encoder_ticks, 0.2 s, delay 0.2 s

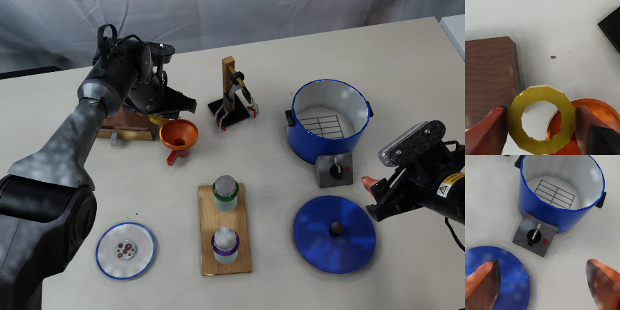R joints 6 51 -25 6 27 -21, 243 -262 184, 69 11 -72, 33 -93 18, 65. L joints -16 139 -122 -2 62 1, 502 74 90, 27 -12 -96, -40 -91 0, 50. Camera -9 39 743, 50 -11 -86, -21 -98 0
2120,2624,1759,2115,2353,1804,65,1867,3630,663,2030,2755,2054,50

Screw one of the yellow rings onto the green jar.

2126,2681,1723,2109,2392,1693,66,1795,3589,731,2024,2716,2063,38
